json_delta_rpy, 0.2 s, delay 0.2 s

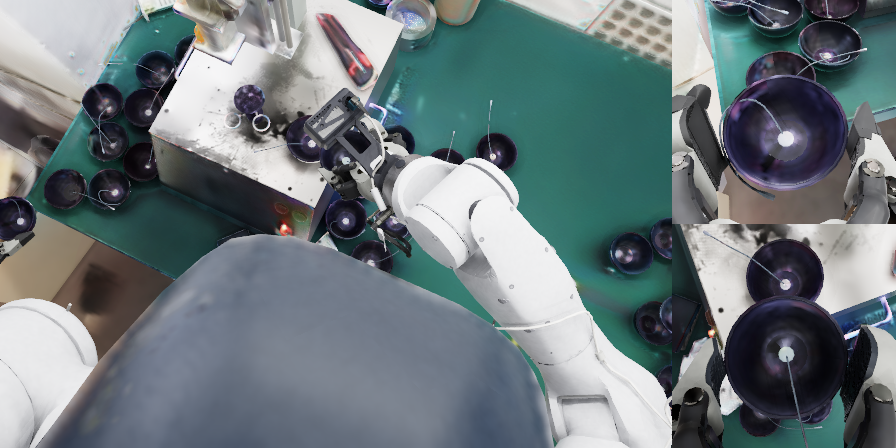R 388 100 270, 24 67 -71, 94 -34 0, 80. L 88 588 95, 92 -26 -30, -27 -96 0, 82. Camera 169 8 978, 17 8 -98, 44 -90 0

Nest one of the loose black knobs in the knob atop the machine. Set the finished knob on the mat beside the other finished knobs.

{"right": {"position": {"x": 0.1, "y": -0.1, "z": 0.1}, "grip": 0.33}, "left": {"position": {"x": -3.1, "y": 3.2, "z": -2.2}, "rotation": {"roll": 0.0, "pitch": 0.0, "yaw": 0.4}, "grip": 0.35}}
